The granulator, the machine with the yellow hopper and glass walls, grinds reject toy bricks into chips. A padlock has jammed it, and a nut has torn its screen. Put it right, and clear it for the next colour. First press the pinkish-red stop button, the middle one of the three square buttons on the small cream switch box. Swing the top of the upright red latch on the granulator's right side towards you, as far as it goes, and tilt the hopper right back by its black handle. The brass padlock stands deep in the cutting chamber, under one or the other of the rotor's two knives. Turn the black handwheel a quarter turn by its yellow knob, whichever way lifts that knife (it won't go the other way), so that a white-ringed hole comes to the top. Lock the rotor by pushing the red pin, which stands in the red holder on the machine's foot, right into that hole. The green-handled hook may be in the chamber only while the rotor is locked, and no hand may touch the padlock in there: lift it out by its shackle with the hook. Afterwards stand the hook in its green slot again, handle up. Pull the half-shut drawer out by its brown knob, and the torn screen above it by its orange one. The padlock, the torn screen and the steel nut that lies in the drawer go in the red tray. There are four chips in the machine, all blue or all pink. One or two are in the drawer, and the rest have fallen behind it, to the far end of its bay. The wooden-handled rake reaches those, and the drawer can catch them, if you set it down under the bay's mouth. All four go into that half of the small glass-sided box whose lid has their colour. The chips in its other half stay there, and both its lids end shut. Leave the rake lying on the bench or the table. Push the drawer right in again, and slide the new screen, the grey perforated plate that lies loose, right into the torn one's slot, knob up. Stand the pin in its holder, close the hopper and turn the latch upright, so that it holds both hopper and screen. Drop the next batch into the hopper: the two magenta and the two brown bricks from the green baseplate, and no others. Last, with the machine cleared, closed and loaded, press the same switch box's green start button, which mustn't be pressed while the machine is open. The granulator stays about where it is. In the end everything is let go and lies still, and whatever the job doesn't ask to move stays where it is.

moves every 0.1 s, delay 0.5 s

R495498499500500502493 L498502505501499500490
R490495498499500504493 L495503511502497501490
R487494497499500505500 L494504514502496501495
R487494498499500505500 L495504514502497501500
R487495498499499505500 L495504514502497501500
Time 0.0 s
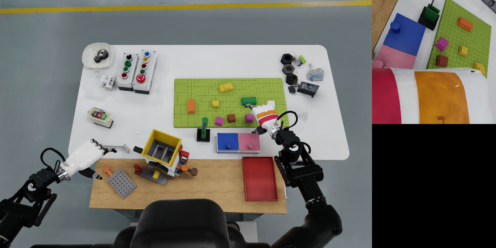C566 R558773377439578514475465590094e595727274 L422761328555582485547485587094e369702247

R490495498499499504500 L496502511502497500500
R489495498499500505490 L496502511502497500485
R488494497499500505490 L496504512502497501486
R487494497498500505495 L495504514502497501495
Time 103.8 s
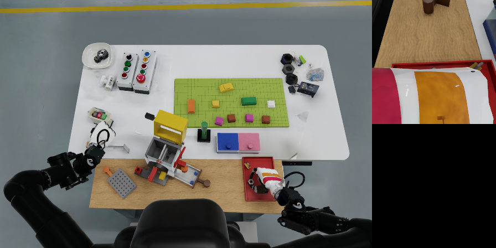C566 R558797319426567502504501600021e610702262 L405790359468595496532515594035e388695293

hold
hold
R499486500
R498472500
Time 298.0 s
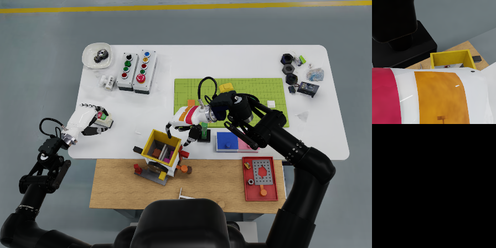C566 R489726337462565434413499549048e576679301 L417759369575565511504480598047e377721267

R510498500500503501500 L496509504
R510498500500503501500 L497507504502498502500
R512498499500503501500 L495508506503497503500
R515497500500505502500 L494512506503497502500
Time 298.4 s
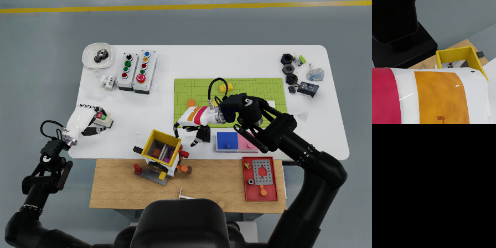C566 R495725336458564436416499554048e581678298 L414764372572568516501475597047e378723268

R515497499499505502500 L494513506502498502500
R516497499499504501500 L495513505502498503500
R516497499500504501500 L494511506503497503500
R514497499500504501500 L495510506503497502500
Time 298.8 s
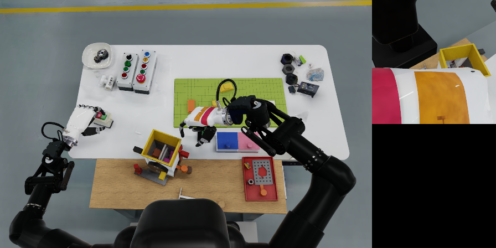C566 R499725336454563438418497557048e586678295 L412767374569569520499472596047e380726269

R514497500499504501500 L497510505
R515497500499504502500 L499509504
R516497499500504502500 L500508504
R515497499500504501500 L500508503
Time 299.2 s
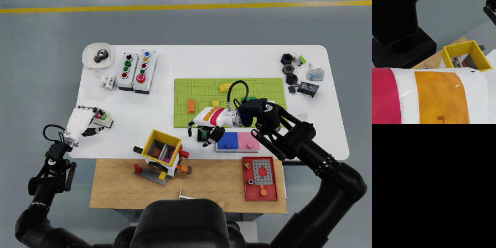C566 R505723336449562440422496562048e591677291 L409772376566571526497469595047e382728271

R514497499499504501500 L500508503501500501500
R514498499499504501500 L500507503
R513498499500504501500 L501506503
R509498499500503501500 L501504502
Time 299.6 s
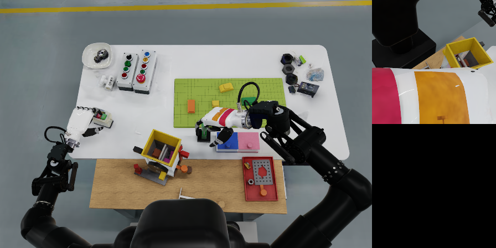C566 R511722336445561443425495566048e595677287 L407776378564571528495467594047e385731273

R508498499500502501500 L501502501
R509498499500502501500
R509498500500503501500
R508499500
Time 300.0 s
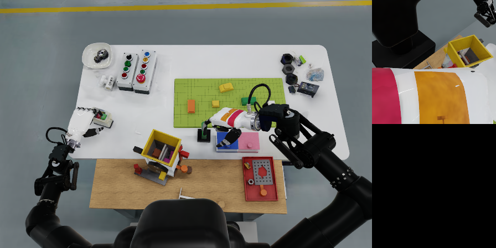C566 R516721335441560446429494570048e598677282 L406779379563572529495466594047e387732274

R507499499499502501500
R507499499
R507499499500502501500
R506499500
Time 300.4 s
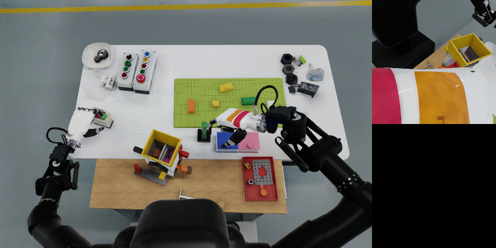C566 R519720335439560448431494573048e601676279 L406780379563572529495466594047e387733275

R505499500500502500500
R505499499
R505499499499501500500
R504499499500501501500
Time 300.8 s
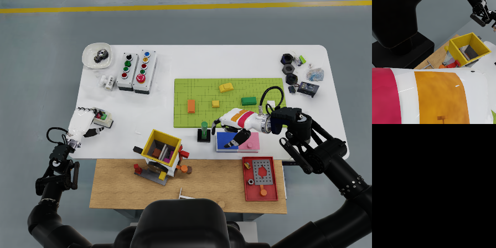C566 R522720335437559449433493574048e602676277 L406780379563572529495466594047e387733275

R504499500
R505500499500502501500
R505500499
R505499499
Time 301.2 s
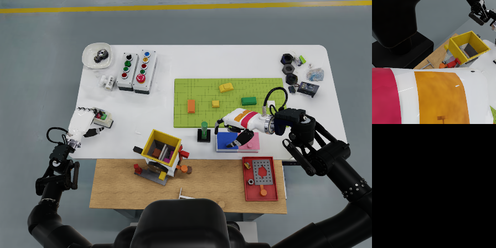C566 R524720335436559450435493576048e603676275 L407780379563572529495466594047e387733275

R504499500499501500500
R505500500
R505499500500502500500
R503499500
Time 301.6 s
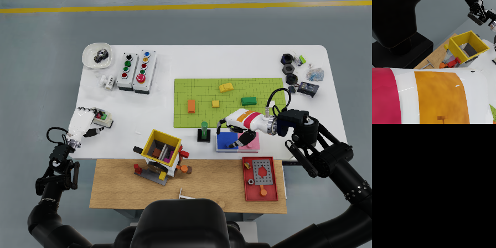C566 R526719335435558452436492577048e604676274 L407780379563572529495466594047e387733275

hold
hold
hold
L500502500
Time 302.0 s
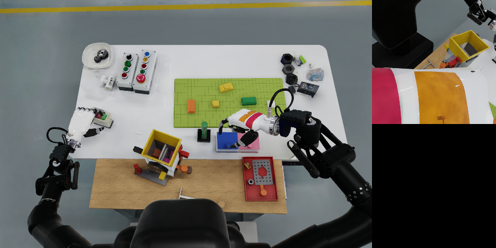C566 R527719335434558452437493578048e604676273 L407780379563572529495466594047e387733275

L500504500
L501505500
L501505501
L501504500
L500504500
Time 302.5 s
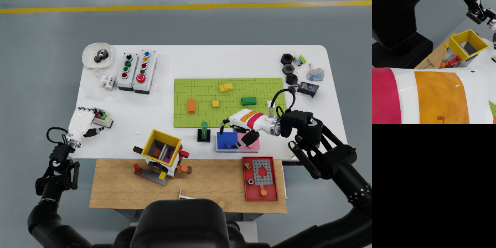C566 R528719335434558453438493578048e604676272 L407780379563572529495466594047e388733275

L500504500
L500504500
L501503500
L500504500
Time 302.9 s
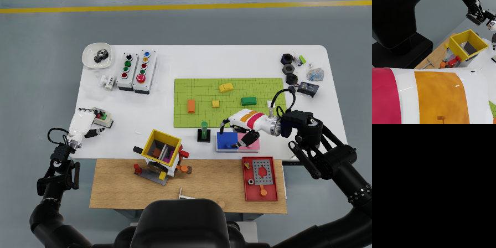C566 R528719335433558453438493578048e604676272 L407782379563572529495466594047e389734276

L500504500
L500504500
L500504500
L500505500
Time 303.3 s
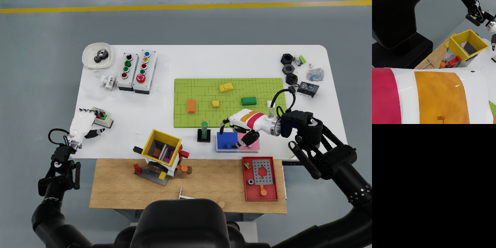C566 R528719335433558453438493578048e604676272 L407783379563572529495466594047e390735276

L500503500
hold
hold
hold
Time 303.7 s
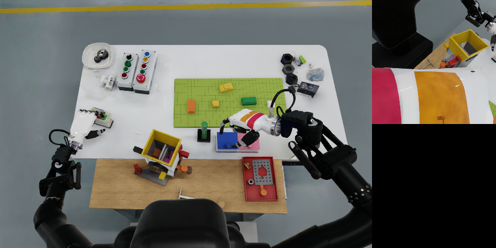C566 R528719335433558453438493578048e604676272 L407784379563572529495466594047e391735277

L500494500
L500488500
L499485499
L497486498
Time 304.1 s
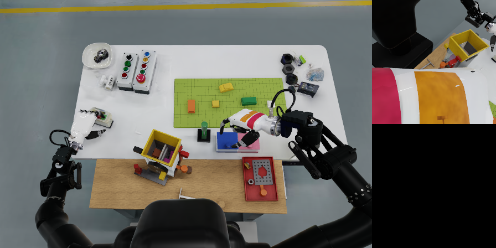C566 R528719335433558453438493578048e604676272 L407785379563572529495466594047e391736277

L497491498
L498492495
L500490493
L499487491
L498487491
